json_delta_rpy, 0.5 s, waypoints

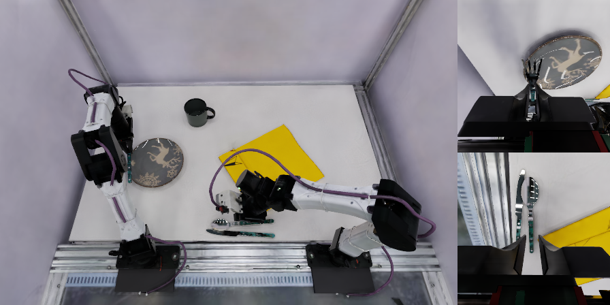R 115 -17 70, -2 49 -87, 100 6 2, 29. L 367 412 83, -3 -2 -100, 16 -99 2, 12. Camera -169 26 956, 51 2 -86, 0 -100 -2

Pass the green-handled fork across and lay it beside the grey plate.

{"right": {"position": {"x": -4.0, "y": 2.0, "z": -10.0}, "rotation": {"roll": 0.6, "pitch": 0.3, "yaw": 2.6}}, "left": {"position": {"x": 10.1, "y": 65.0, "z": -30.0}, "rotation": {"roll": 0.6, "pitch": 2.7, "yaw": -9.1}, "grip": 0.00}}
